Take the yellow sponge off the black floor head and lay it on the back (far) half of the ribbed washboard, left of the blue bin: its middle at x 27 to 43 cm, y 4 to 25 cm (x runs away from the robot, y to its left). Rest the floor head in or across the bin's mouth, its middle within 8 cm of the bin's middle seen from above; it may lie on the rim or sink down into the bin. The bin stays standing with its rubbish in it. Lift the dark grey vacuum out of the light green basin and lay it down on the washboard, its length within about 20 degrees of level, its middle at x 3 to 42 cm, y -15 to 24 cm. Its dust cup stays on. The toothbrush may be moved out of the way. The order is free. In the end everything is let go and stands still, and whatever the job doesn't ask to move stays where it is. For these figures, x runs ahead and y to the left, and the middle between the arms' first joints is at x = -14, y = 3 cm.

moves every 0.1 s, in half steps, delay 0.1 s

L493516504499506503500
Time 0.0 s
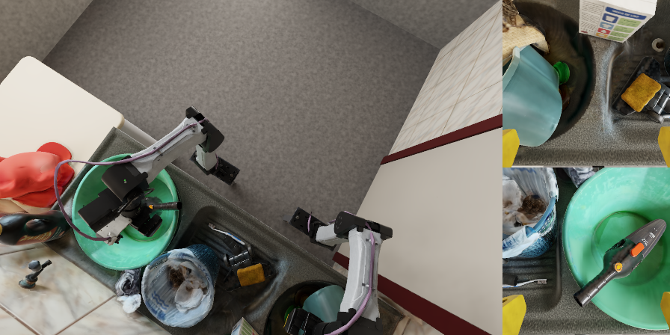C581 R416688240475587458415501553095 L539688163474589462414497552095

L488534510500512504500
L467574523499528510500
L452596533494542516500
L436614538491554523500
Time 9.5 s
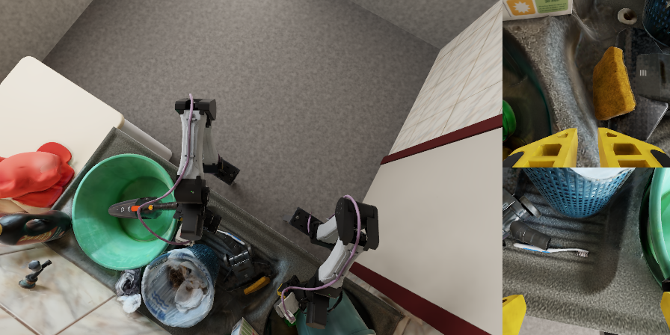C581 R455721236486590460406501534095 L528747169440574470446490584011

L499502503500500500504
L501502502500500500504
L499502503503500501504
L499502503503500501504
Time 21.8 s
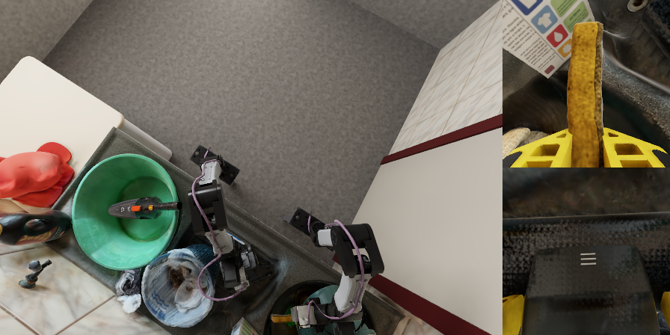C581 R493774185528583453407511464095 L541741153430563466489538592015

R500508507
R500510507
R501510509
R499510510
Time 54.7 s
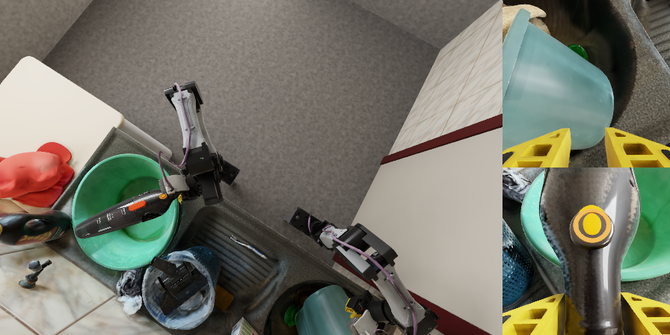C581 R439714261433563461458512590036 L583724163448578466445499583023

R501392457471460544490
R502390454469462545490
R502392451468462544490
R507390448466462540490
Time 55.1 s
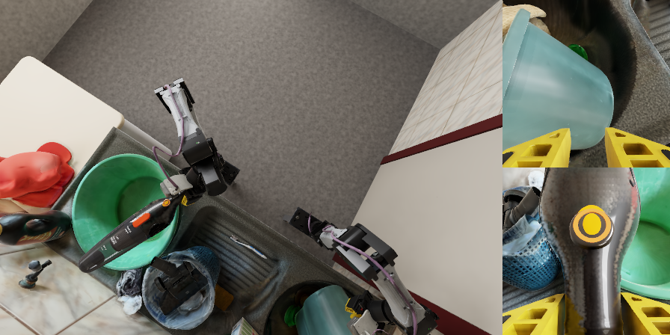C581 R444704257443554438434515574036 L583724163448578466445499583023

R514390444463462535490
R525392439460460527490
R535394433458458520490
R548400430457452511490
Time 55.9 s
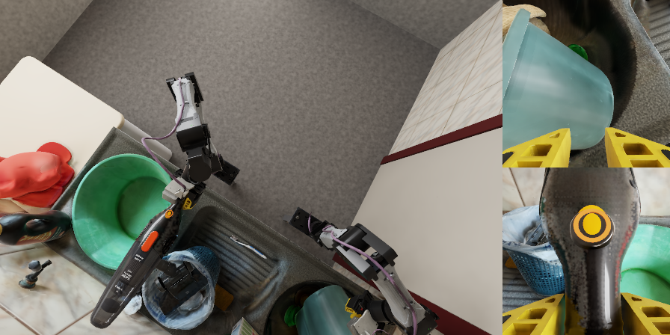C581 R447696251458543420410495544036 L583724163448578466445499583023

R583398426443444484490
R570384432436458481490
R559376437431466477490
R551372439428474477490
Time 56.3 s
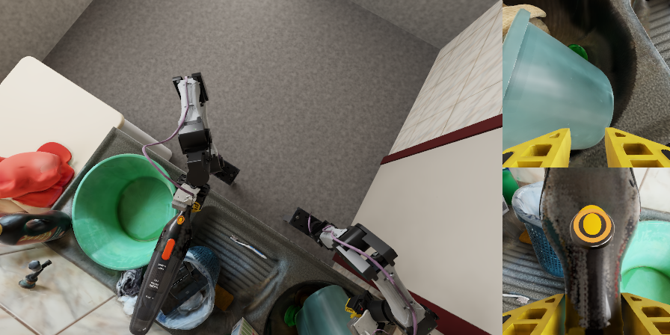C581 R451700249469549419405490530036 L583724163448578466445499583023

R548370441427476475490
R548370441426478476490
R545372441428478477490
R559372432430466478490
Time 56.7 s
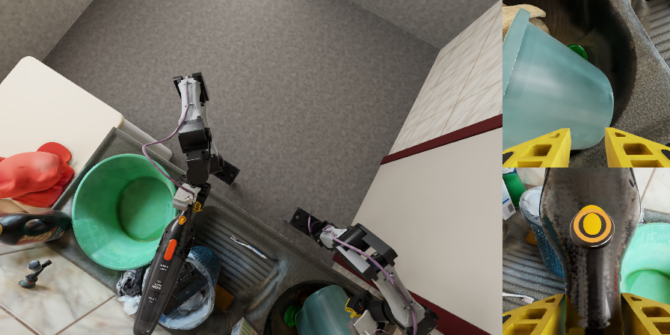C581 R453699248473546416404494528036 L583724164448578466445499583023

R554378435434468482490
R566382432437456486490
R577388430437448490490
R569386437438452492490
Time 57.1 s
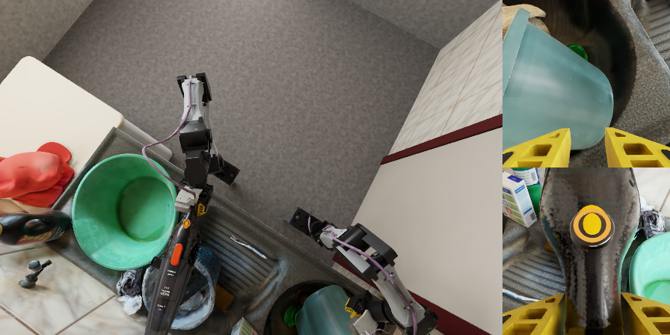C581 R457699245484545412402500518036 L583724164448578466445499583023

R580382435433444495490
R571370443433452495490
R558362446430462494490
R547352454430470494490
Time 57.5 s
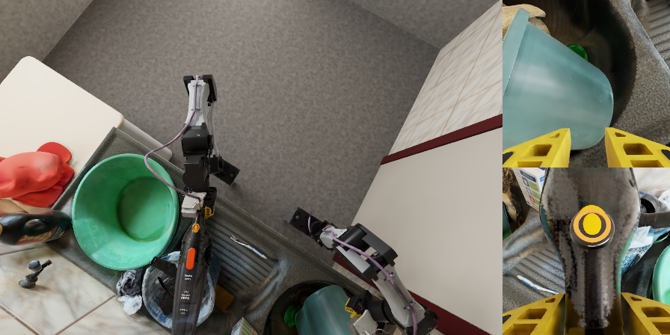C581 R462703243497547412400502505036 L583724164448578466445499583023

R538350455429476493490
R536352456431478492490
R534354457432480493490
R533358458434480492490
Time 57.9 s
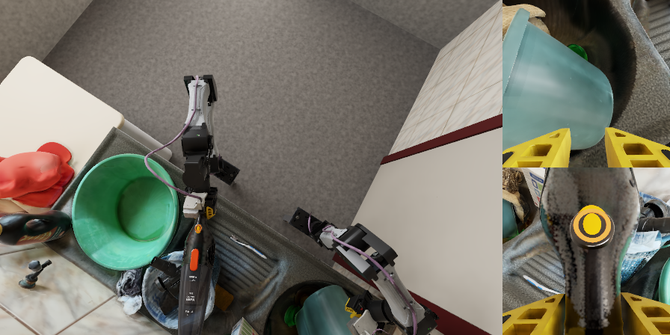C581 R463702242500544410400503502036 L583724164448578466445499583023

R549370450433468495490
R566384444434454497490
R580408435434442501490
R589428434438436504490
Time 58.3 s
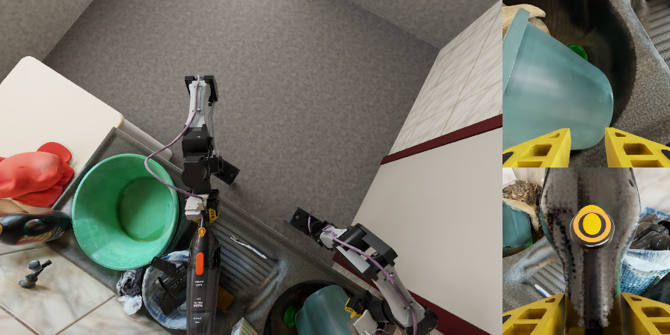C581 R468699238512536407401504489036 L583724164448578466445499583023

R590448436442436506490
R587456440443438508490
R577446449442444506490
R567444453440450502490
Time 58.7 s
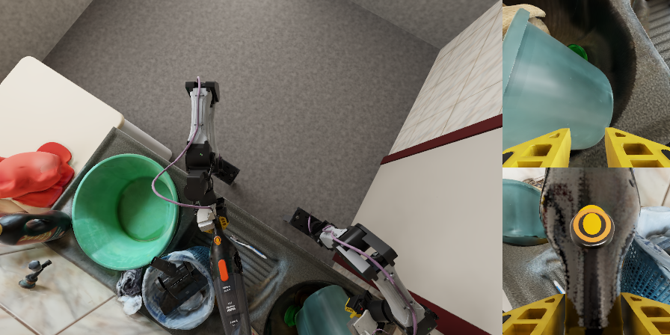C581 R476711231532537413406503467036 L583724164448578466445499583023

R563444453437454502490
R559448451434456501490
R551436461439462501490
R547444466442464499490
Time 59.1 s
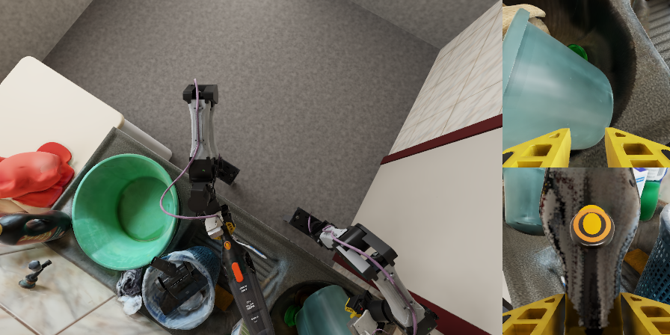C581 R480722225542536417411501455036 L583724164448578466445499583023

R545452469445462499490
R544466468447460498490
R539458475448464497490
R533466481453464497490
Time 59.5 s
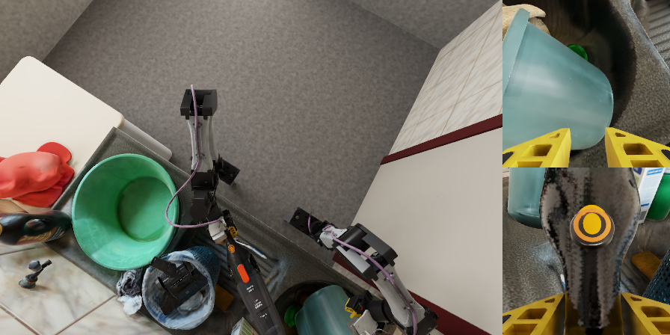C581 R482731221547535419414499449036 L583724164448578466445499583023

R530470484455464496490
R529480482457462496490
R530470488457464496490
R530478495462462496490
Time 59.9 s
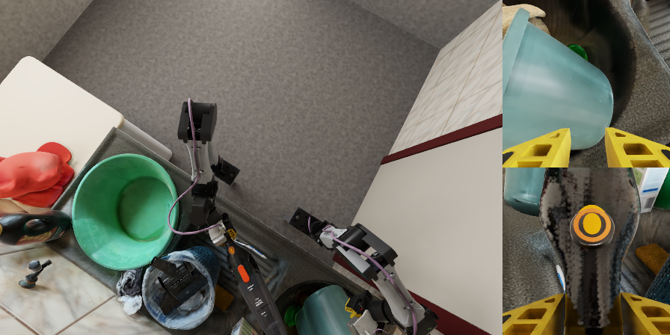C581 R480741218550537422416500446036 L583724164448578466445499583023

R529486498464460495490
R527500497465458494490
R531492504467460493490
R530496507471460492490
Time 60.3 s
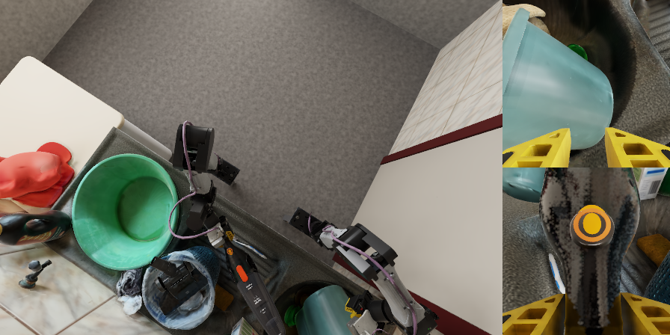C581 R477751216552539424417501444036 L583724164448578466445499583023

R531498509471458492490
R532510506473456491490
R536498505474456488490
R534500505477460491490
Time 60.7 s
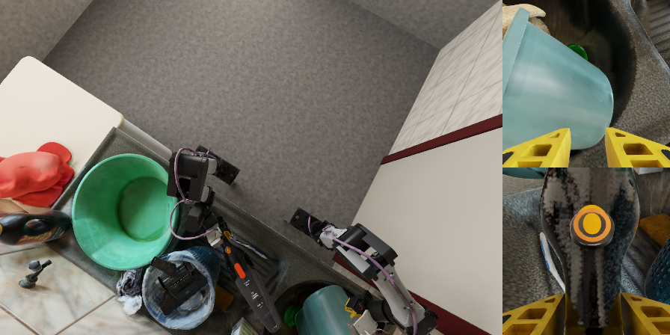C581 R474762216552544427418502442036 L583724164448578466445499583023

R531502504477464491490
R531508504479466490490
R532508510483466487490
R535504518487470487490
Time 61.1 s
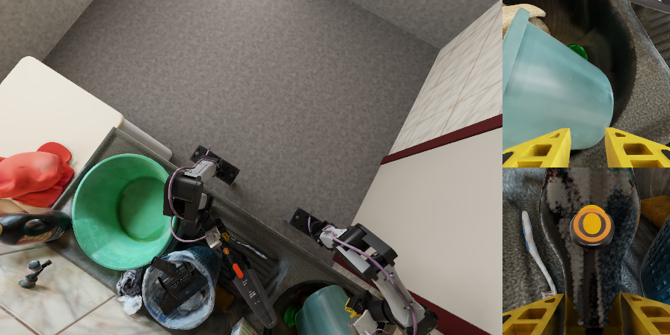C581 R471771213550547428418499442036 L583724164448578466445499583023

R536496520487474487490
R537492517487478487490
R536496520491480486490
R534500524496482486490
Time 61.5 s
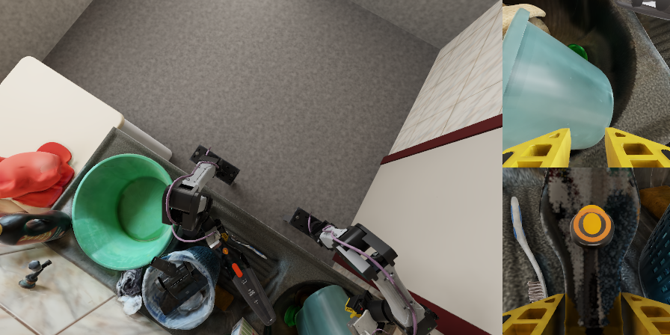C581 R470774212550547427419496442036 L583724164448578466445499583023

R533504526499484487490
R533508529503486486490
R532512532506486487490
R529516534508488486490
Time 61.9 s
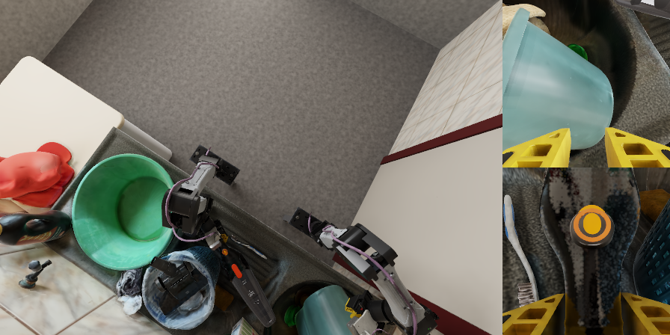C581 R469774211548546426419492442036 L583724164448578466445499583023

R530518536510490486490
R532518539511488484490
R533516541514488484490
R533516541513488483490
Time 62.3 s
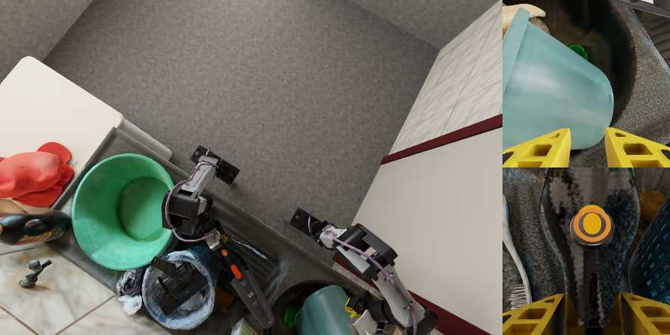C581 R469775210547546425418491443036 L583724164448578466445499583023

R534516542513488483490
R534516542513488483490
R534516542514488484490
R533512541514488484490
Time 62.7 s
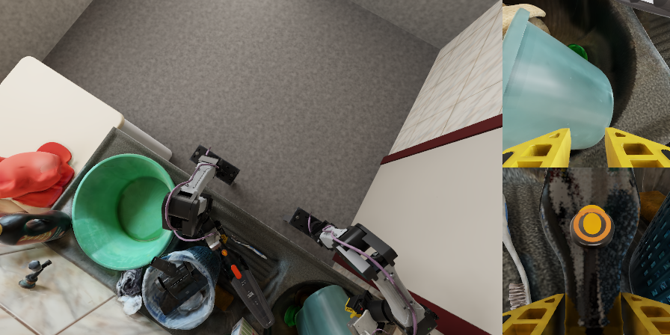C581 R469775211547545424418491443036 L583724164448578466445499583023

R530512536512486485490
R528510530511486488490
R525510524508488490490
R520508520507490493490
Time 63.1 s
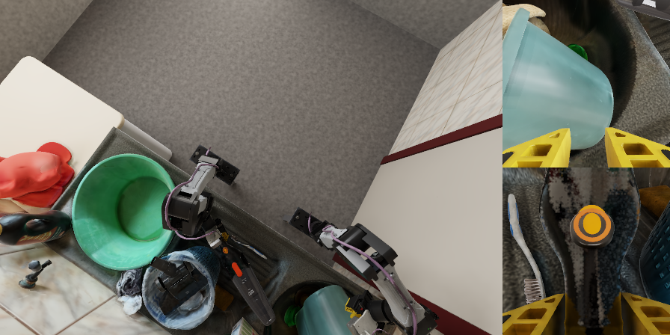C581 R471776213551545427419497442036 L583724164448578466445499583023

R517508515506492494490
R511506510503494498490
R505504504
R501504502
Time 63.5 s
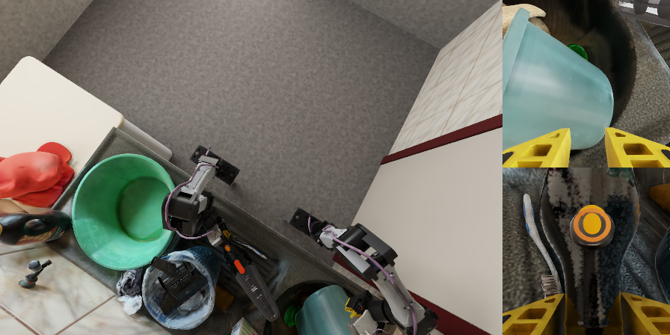C581 R472776215554545429421500439036 L583724164448579466445499583023

R500504500
hold
hold
R500502500501500502523
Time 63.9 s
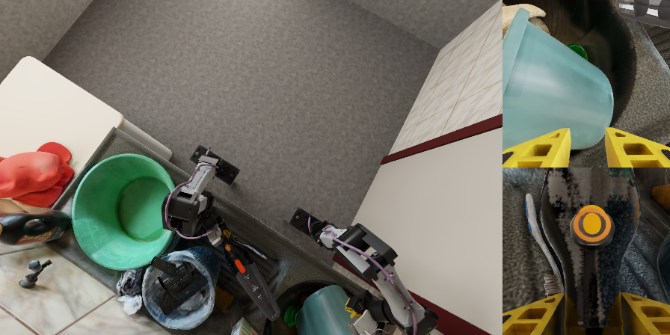C581 R473776215555545429421500439036 L583724164448579466445499583023

R500502500501500502523
R500502500501500502520
R483518503511512502500
R477524505515516505500
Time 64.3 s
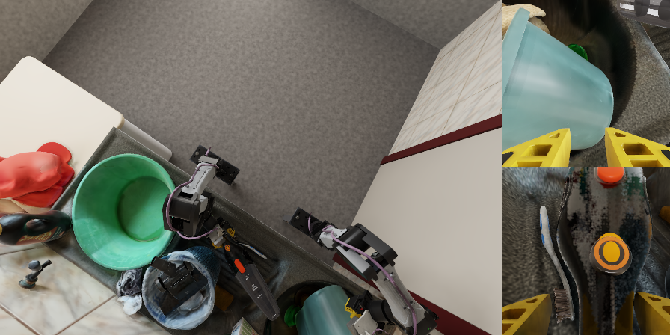C581 R475773215560540431426497433058 L583724164448579466445499583023

R477524505515516505500
R475498516514514503500
R472468527511512502500
R476440537509510504500
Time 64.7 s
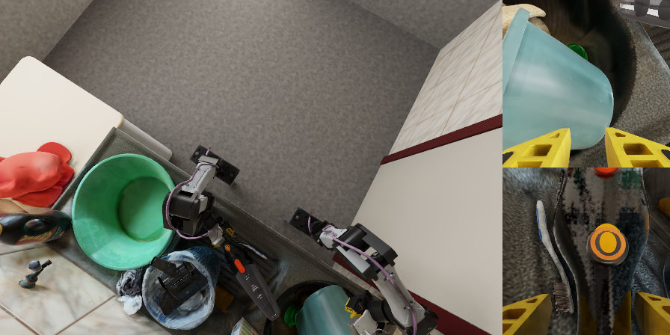C581 R473771216557543430423498437058 L583724164448579466445499583023

R483434541511508502500
R499434558523510502507
R509438570533514500507
R516438578542518502509
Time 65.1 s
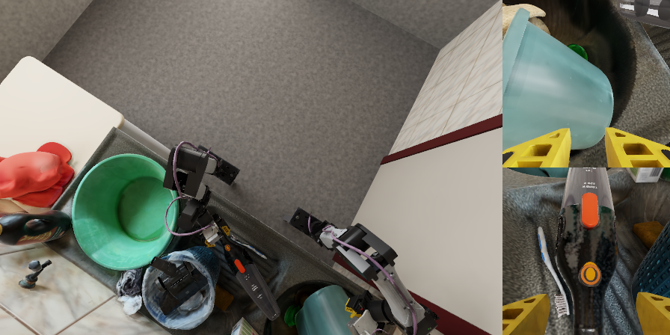C581 R471751219552540424420490440064 L583724164448579466445499583023

R517450584550524501506
R516462585561526499508
R508460580564530500506
R499494562556526498500
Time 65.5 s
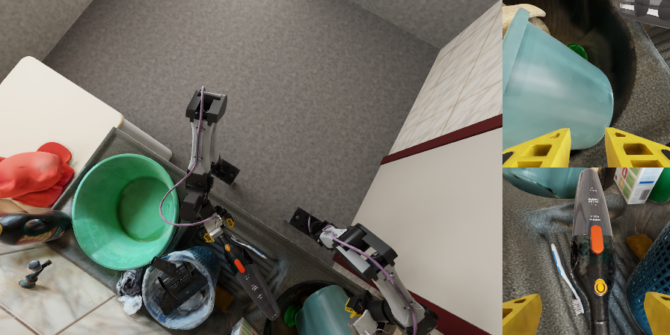C581 R475732228545547424417491445074 L583724164448579466445499583023

R491526546547522499500
R486548530537518498500
R489536516526512500500
R492516505513508501500
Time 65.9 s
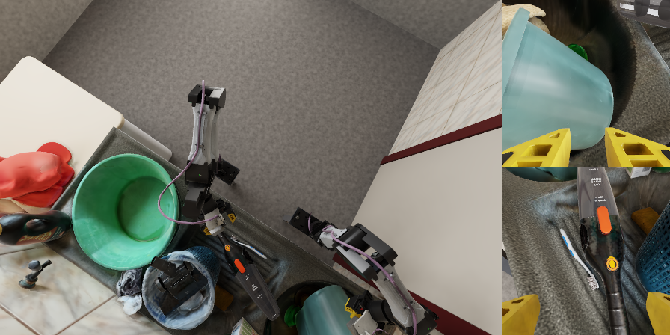C581 R475734233541558430413500450075 L583724164448579466445499583023

R494508502507506500500
R494500499
R497496495
R497494495
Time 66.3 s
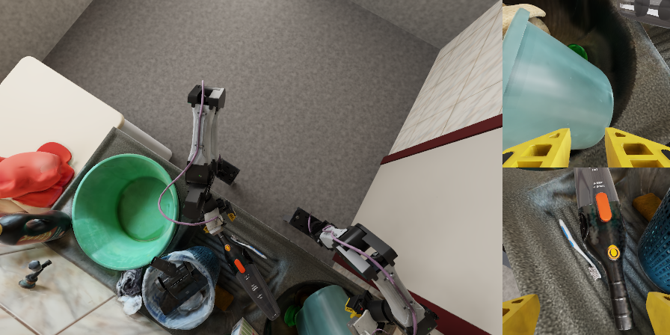C581 R475736234539561431412502452075 L583724164448579466445499583023

R498492494
R500490496
R500492496
R501496497
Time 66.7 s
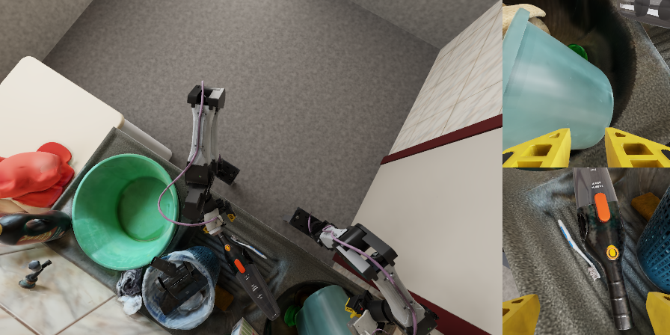C581 R474735233539561431412502452075 L583724164448579466445499583023

hold
hold
hold
hold
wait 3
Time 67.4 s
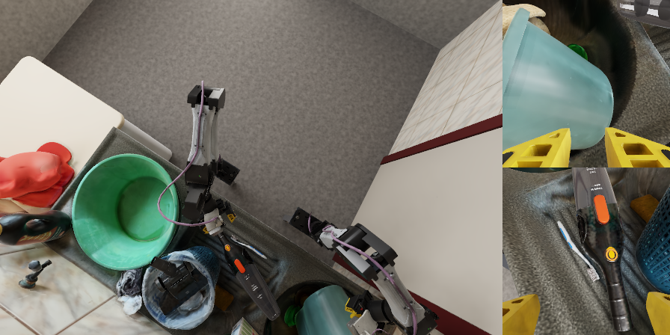C581 R474735233539561431412502452075 L583724164448579466445499583023

hold
hold
hold
hold
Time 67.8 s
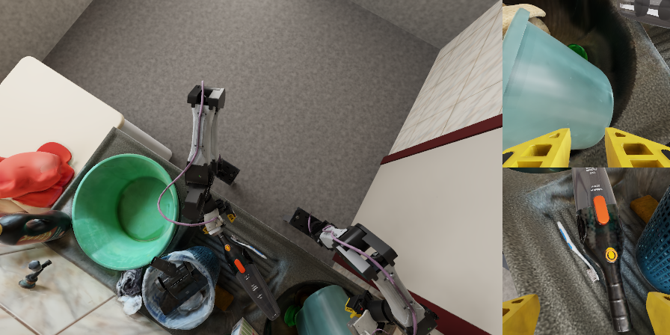C581 R474735233539561431412502452075 L583724164448579466445499583023

hold
hold
hold
hold
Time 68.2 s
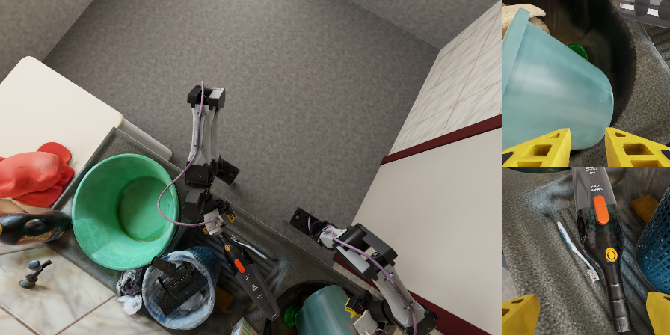C581 R474735233539561431412502452075 L583724164448579466445499583023

done
